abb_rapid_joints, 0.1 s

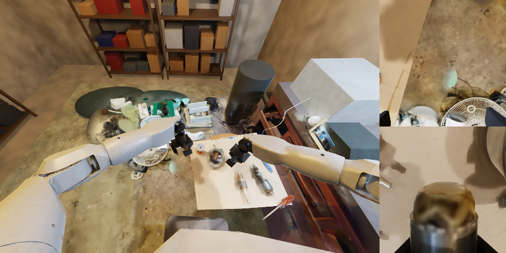R joints -52 -48 92 90 26 -4 61, 489 -215 106, 0 0 -100, 70 71 0, 43. L joints 47 39 -76 -87 -22 -16 77, 501 114 163, -21 -12 -97, -49 87 0, 74. Torso joints -205. Base. Camera 158 61 907, 57 2 -82, 4 -100 0
T_ROB_R: MoveAbsJ [-51.8,-48.5,91.6,90.4,26.4,-4.1,61.2], vmax, fine, tool0;
T_ROB_R: g_MoveTo 42.8;
T_ROB_L: MoveAbsJ [47.2,39.1,-76.2,-86.7,-22.1,-15.9,77.2], vmax, fine, tool0;
T_ROB_L: g_MoveTo 73.9;
Set_torso [-205.0];
Set_base [0.0,0.0,0.0];

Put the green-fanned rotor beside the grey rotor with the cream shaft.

T_ROB_R: MoveAbsJ [-49.8,-49.4,91.1,94.4,30.3,-3.0,62.0], vmax, fine, tool0;
T_ROB_R: g_MoveTo 0.0;
T_ROB_L: g_MoveTo 75.8;
